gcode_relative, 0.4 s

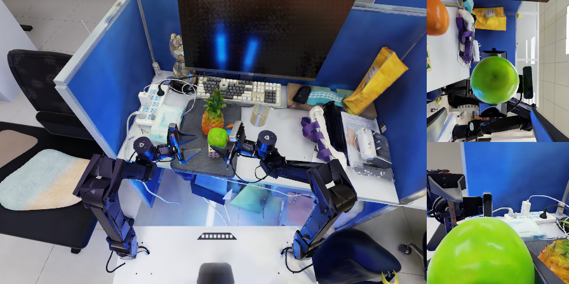R 355 -4 193, 35 94 -3, 94 -35 2, 78. L 336 73 187, 25 -97 7, 2 8 100, 88. Camera -116 19 902, 54 -1 -84, 0 -100 1

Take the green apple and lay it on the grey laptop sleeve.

T1 G91 G1 X-0.5 Y-0.8 Z-0.2 A-0.5 B0.3 C-0.3 S37.2
T2 G91 G1 X0.4 Y0.5 Z-1.4 A0.1 B0.4 C0.3 S87.8
